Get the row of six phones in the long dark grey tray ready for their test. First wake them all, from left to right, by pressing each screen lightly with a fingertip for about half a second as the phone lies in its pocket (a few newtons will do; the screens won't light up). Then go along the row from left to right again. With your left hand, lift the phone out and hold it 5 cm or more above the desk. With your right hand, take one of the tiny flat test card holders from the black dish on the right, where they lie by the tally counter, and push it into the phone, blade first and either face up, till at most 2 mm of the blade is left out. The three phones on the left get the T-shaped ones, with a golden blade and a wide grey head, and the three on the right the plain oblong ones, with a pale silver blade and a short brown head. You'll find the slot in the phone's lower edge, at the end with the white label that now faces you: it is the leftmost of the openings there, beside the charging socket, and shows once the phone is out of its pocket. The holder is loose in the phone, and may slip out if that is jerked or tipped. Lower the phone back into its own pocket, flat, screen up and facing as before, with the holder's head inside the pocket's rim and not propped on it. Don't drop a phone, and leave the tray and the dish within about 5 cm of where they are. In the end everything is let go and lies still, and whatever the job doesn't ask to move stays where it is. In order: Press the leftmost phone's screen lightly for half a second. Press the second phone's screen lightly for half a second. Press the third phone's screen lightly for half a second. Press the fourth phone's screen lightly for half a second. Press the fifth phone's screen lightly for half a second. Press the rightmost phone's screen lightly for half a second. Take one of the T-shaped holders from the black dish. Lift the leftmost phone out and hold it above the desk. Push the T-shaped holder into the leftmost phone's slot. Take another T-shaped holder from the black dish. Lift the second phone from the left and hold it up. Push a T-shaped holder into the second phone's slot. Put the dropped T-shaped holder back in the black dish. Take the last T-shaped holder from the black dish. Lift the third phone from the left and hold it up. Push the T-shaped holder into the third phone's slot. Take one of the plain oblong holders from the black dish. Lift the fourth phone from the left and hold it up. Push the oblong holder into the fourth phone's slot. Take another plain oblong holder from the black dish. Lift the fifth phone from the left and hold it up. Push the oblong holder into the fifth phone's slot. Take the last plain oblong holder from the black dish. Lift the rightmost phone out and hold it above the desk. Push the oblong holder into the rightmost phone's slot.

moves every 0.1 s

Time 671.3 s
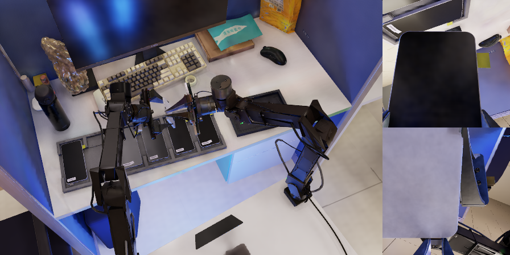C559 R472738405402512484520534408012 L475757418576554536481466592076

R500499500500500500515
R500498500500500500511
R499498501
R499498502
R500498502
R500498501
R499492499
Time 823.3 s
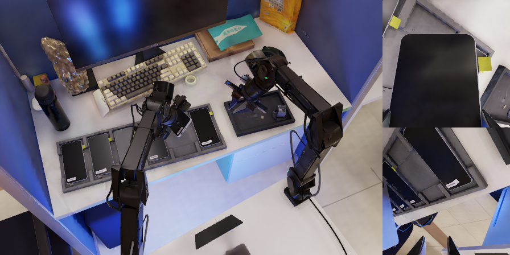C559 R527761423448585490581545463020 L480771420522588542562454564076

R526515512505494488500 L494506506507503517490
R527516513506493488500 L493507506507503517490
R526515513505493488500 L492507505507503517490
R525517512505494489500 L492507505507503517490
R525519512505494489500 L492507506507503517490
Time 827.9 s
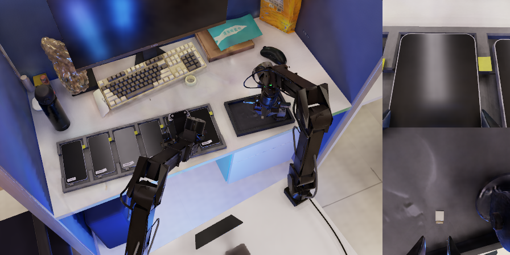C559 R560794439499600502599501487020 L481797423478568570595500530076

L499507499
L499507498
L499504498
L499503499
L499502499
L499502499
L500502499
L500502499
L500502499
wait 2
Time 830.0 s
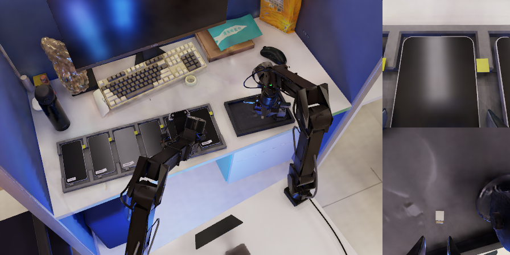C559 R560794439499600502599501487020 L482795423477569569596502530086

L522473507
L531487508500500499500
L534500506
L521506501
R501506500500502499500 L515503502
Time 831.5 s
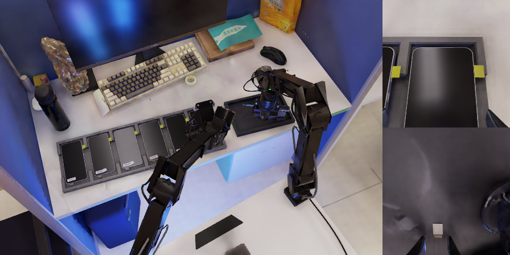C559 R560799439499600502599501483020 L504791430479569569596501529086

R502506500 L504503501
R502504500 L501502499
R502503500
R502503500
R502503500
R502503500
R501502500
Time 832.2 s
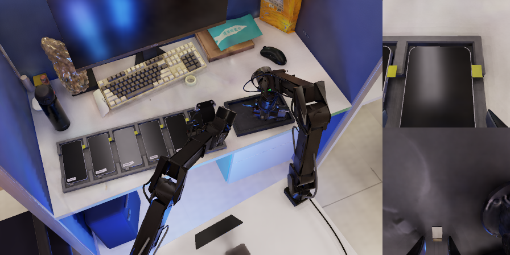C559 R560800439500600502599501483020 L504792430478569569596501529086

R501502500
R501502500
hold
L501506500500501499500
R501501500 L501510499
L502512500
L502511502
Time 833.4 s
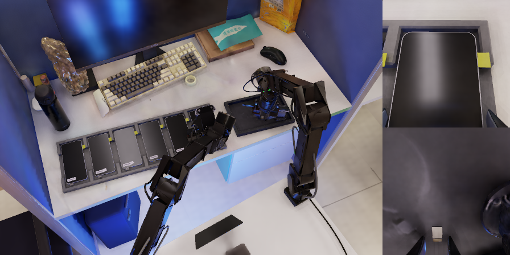C559 R560800439500600502599501483020 L504799430478569569596501529086

L501502502
L502502501
L502502501
R501501500500500499480 L501502501500501498476
R501501500500500499480 L501501501500501498476
R499501499500500500492 L501501500500500499486
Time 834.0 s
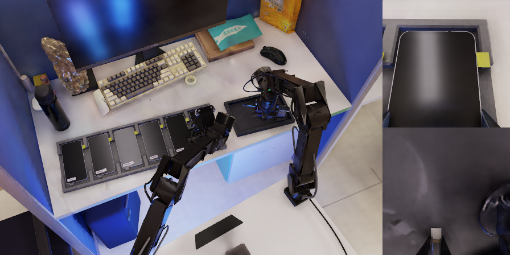C559 R561800439501600502598500483007 L505799430479569569596500529076

R499501499500500501494 L501500500500500499487
R499501500500500501494 L501500500500500499487
R499501499500500501494
R499498499 L500496500
R499495499 L500491500
R499490499 L500484499
R499485499 L500477499
R499480499 L500471499
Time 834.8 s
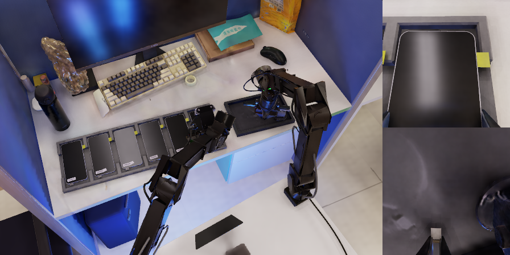C559 R561798439501600502598499483007 L505798429480571567596500528076

R499479500 L499466501
R499485499 L500471503504499500490
R499492499 L500480503503499500490
R499495499 L499487502
R499495500 L499488502503499501490
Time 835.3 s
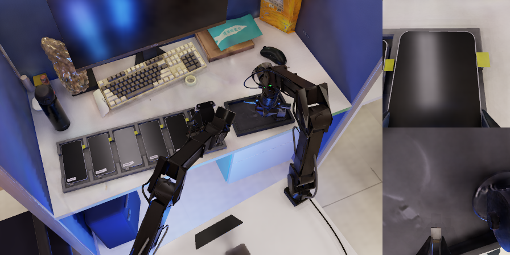C559 R561795439501600502598499483007 L505793429481572567596500527076

R499495500 L499487502503498501490
R499495500 L499487503503498500490
R499496500 L499488502503498501490
R499497500 L498492502503499501490
L498495501
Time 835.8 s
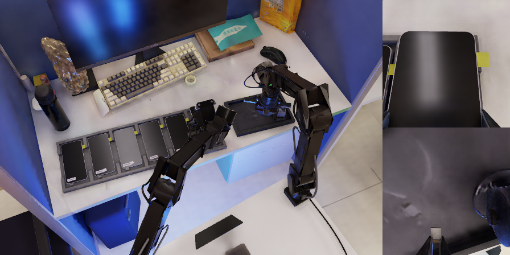C559 R561794439500600502598500483007 L505790429480570569596499528076

L499498501
hold
hold
hold
R492489496499501503494 L495493498497497493490
R484478491498502507494 L491485496494494486490
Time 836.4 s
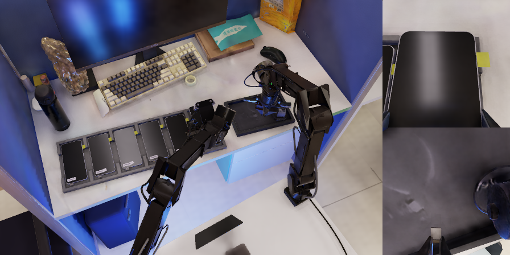C559 R559791439498600502598502482007 L504789429481572567595496530076

R479471488498503509494 L490480495493493483490
R477471486497503510494 L490480495493493483490
R481477488496503508494 L494488494493495486490
R481478488496503509494 L496490493492497486490
R478476486496504510494 L495488493492496484490
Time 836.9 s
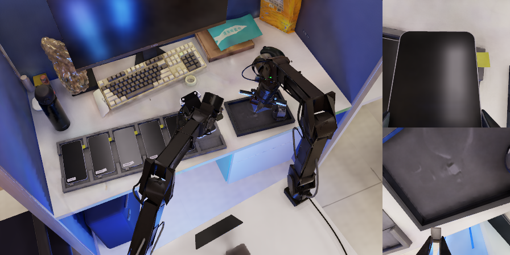C559 R550778434483599499596516477007 L499780428491580559588479542076

R479477487497504509494 L495487494494496486490
R477479487496503510494 L494486494494495486490
R475479486496504511494 L496488493493496484490
R477481487496504511494 L496490493493497485490
R475481486496504512494 L495490494493496485490
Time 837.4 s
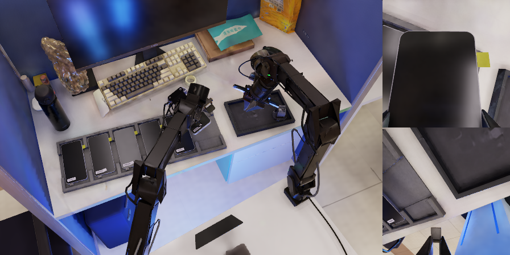C559 R539767428466594496591531472007 L494774427503585552578465553076

R472481485496504513494 L496490493493495484490
R475484488497504511494 L498493493493496486490
R474484488497504511494 L497493493493496485490
R471483487496504513494 L496494493493496483490
R475486489497504511494 L497495493494497485490
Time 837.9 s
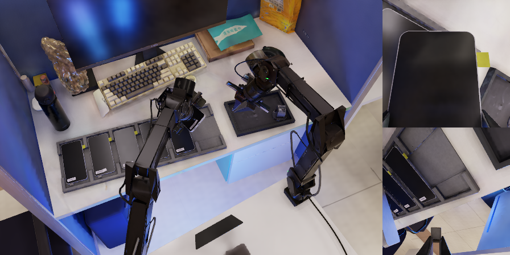C559 R527759421450586494582545465007 L490770425516587546563455563076

R474486489497504512494 L497495493493497485490
R472483488496504513494 L498495492492496483490
R475484489497503512494 L500496492493497484490
R474485489497504512494 L498494493494497484490
R471483488496505513494 L498493492493497482490
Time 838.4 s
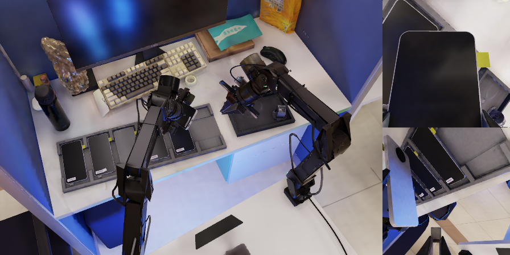C559 R515752415435576494571557458007 L485767424529586542547449572076

R474484490497504512494 L499494493493497484490
R474483490497504512494 L499495492493497484490
R471482488496504513494 L499493491492497482490
R474484490497503512494 L501493492494498483490
R474483491497503513494 L500493492493497483490
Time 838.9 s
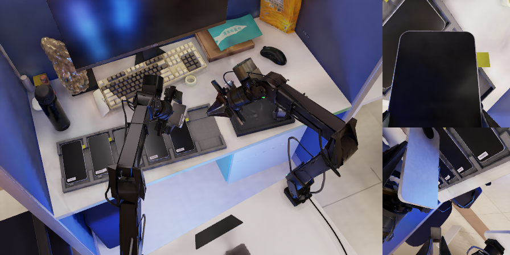C559 R504744409422563495557566452007 L481765422542582538529448580076

R471481489497504514494 L500491492493497481490
R474482490498503512494 L502492493494498483490
R474480491498504513494 L501491493494497482490
R471481490497505513494 L500490492493497480490
R475482492498505512494 L501490493494498482490
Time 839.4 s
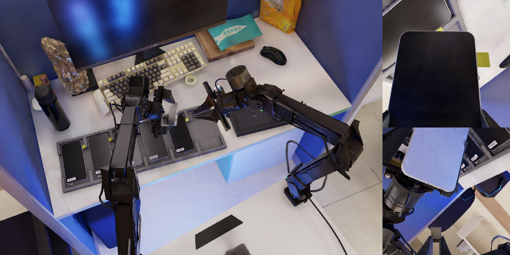C559 R492737402412547496542573446007 L477763421555575536511451587076

R473482494498506513494 L500490493494497482490
R471482495498506513494 L500489492494497480490
R475484496499505511494 L502489493495499481490
R477491502500507509494 L501488494495498481490
R478496505501508507494 L501488493494498481490
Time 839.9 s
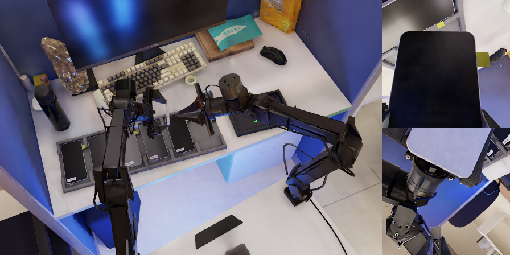C559 R481732400406534502526576441007 L472761420565566537493457590076

R480497506501507506494 L502488493494498481490
R485499508502506505494 L503488493495499483490
R489502508502505503494 L504488493496500485490
R491503508502504502494 L504489493497501486490
R494500506502503502494 L506490494498502488490
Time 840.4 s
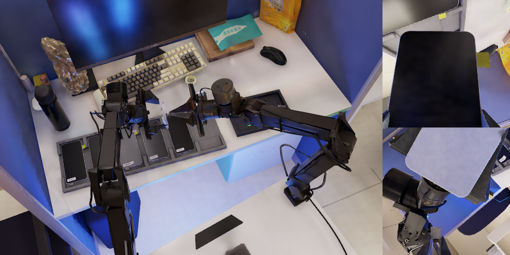C559 R476733402405531510519578440007 L470759419571559538482464591076

R494500504 L510491496499503491490
R493501503 L513491496500503492490
R493502502 L515491496500504493490
R494501502 L514492496500504493490
R494501502 L512492496499503493490
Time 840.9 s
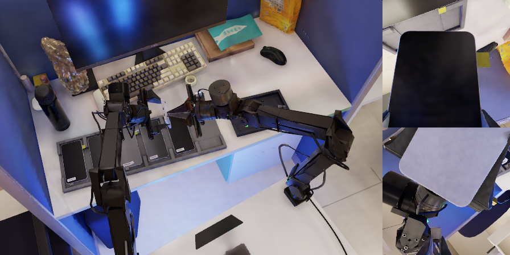C559 R474734402405531510519578441007 L472759419572558538481464591076

R495501502 L511492496499503493490
R496500502 L510493496499503494490
R497499502 L509493495500503494490
R497498502 L507493496500503494490
R497498502 L506494496500503494490
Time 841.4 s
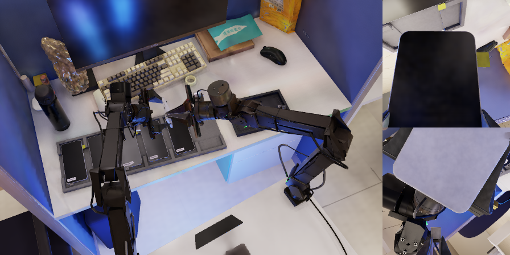C559 R473735403405530510519578441007 L473758419573557538480464591076

R498498502 L507495496499503494490
R498498501 L507494496499503494490
L506495496499503495490
L504497497499503496490
L502499498
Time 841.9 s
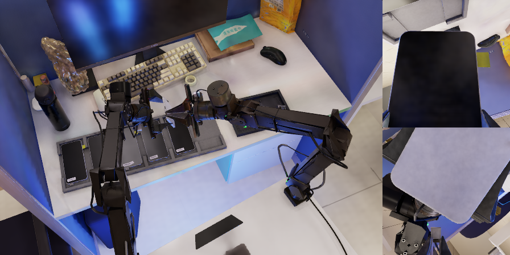C559 R473734403405529511517579441007 L475756418576554536481466592076

hold
L500502500
hold
hold
hold
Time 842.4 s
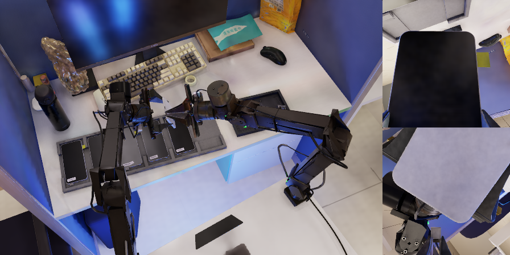C559 R473734403405529511517579441007 L475757418577554535481467592076

hold
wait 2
R500501501497499501494
R499503502495499502494
R499503501496498501494
R499502500
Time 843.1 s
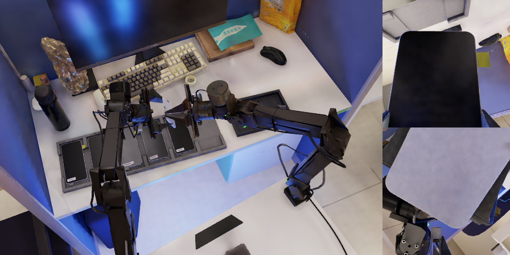C559 R472736403405529509517577438007 L475756418577554535481466592076

R499501500
R499501500
hold
hold
hold
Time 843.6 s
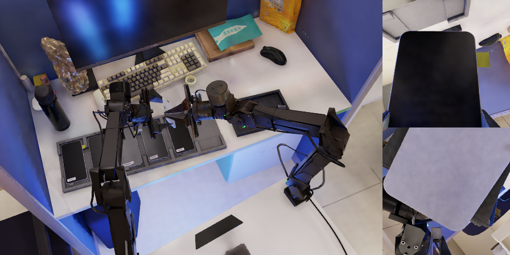C559 R472736404405528509517577438007 L475757418577554535481466592076

hold
hold
R500500499500500501494
R500502500
R500503501
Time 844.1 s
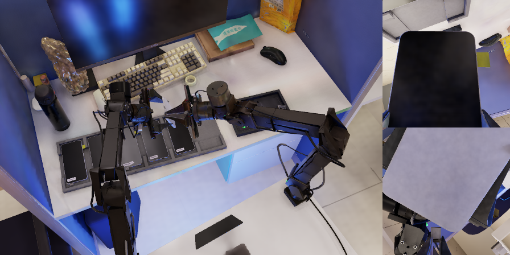C559 R472737403404528509517577438007 L475757418577554535481466592076

R500503501
R500502501
R499502500
R498502500
R498502500
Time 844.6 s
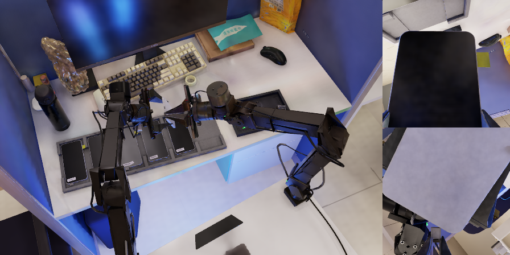C559 R472737404404527508516577438007 L474757418577554535481466592076

R498502500
R498503501
R498503501
R498501500
R498501500
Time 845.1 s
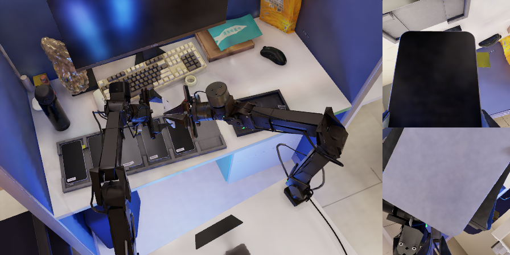C559 R471737404404527508516577438007 L474757418577554535481466592076

R498502499
R499502498
R501503497498498502494
R502503496496495504494
R503502495492494504494
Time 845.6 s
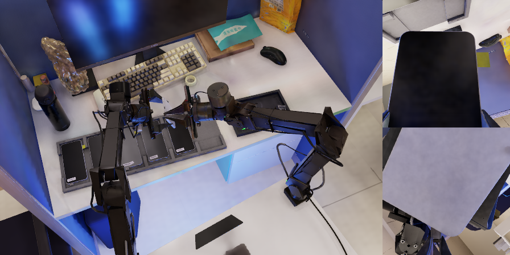C559 R471737404403523506515576436007 L475757418577554535481467592076

R503502495489494503494
R502502496484496502494
R501501497481497502494
R501501498479498500494
R500501499478499499494
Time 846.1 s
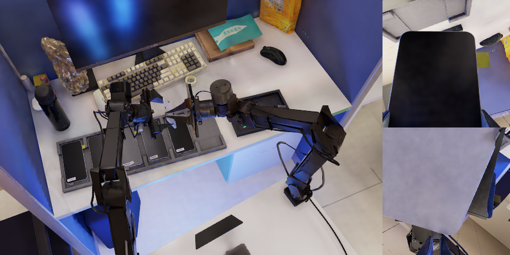C559 R472737404402519497514558420007 L475757418577554535482467592076

R500501500478501498494
R500501501479502497494
R500502502484501497494
R499503502488500497494
R499504502493500498494
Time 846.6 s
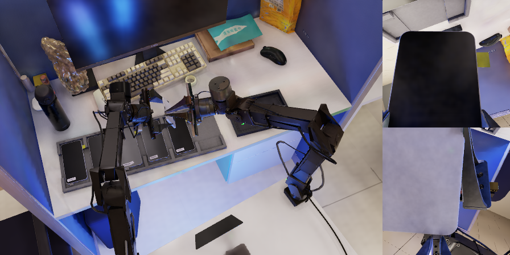C559 R472738405402521495513537408007 L475757418577554535481466592076

R500503502496500499494
R500501502
R500501502
R500501502
R500501502
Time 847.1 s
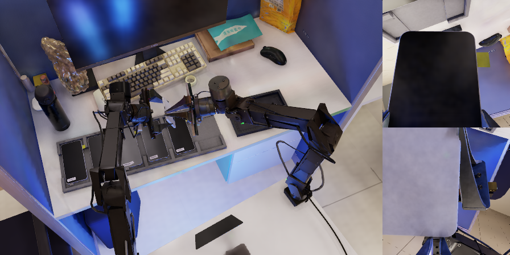C559 R472738405402520493514534407007 L475757418577554535481466592076

hold
R500501502
R500501502
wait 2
R500500501
R500500501500500499534
R500500500500500499534
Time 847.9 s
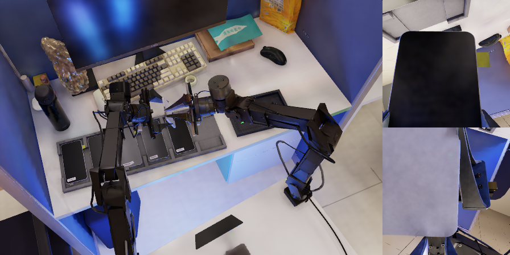C559 R472738405403521493514534407025 L475757418577554535481466592076

R500500500500501500524
R500499500501501500507
hold
hold
hold
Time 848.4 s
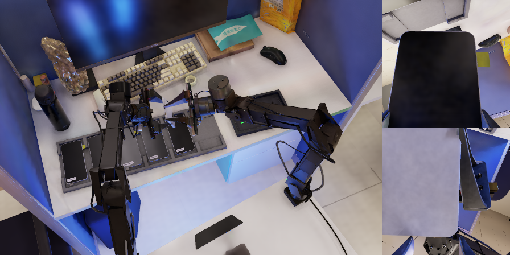C559 R472738406403522494513534407040 L474757418576554535481467592076

hold
hold
hold
R500498498499497501500
R500496498499496502500
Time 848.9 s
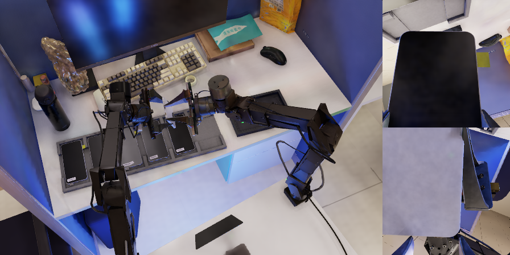C559 R472738406403521494513534407040 L475757418577554535481467592076

R499492496498494504500
R497489494498493505500
R497489494499494504500
R498490495499495504500
R498493497499497503500
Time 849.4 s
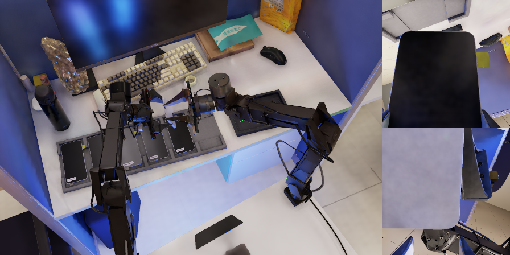C559 R471736405402517488517533407040 L475757418577553535481467592076

R498495498499498502500
R499496498
R499497498
R499497498
R499496498
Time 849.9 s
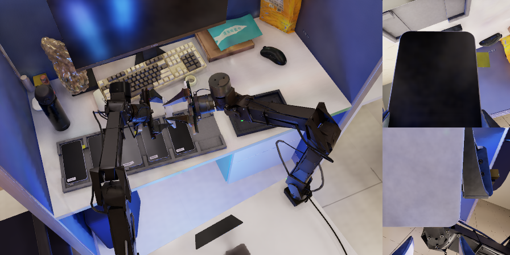C559 R471735404402517487518533407040 L475757418577553535481467592076

R499497498
R499498499
hold
hold
hold
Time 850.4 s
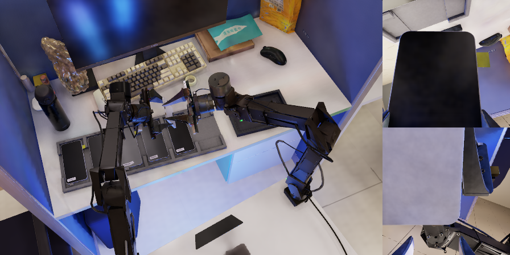C559 R471734404402516486518533407040 L475757418577553535481467592076

R500500500500500500460
R500500500500500500460
R500500500500500500475
R500500500500500500494
hold
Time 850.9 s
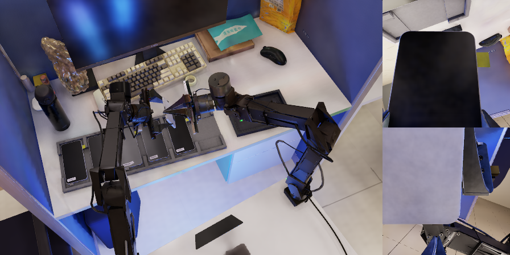C559 R471734404402516486518533407000 L475757418577554535481467592076

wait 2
R501503501
R501506502
R501508503
R501509503
R501509503
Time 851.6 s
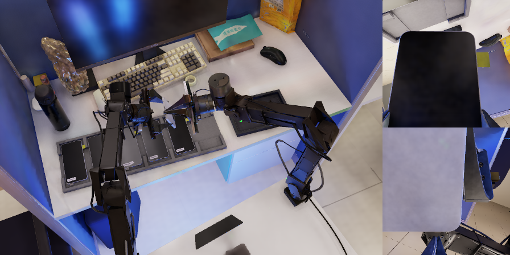C559 R471736405402515486518533407000 L475757418577554535481467592076

R501507502
R501506501
R501504500
R501504500
R501504500
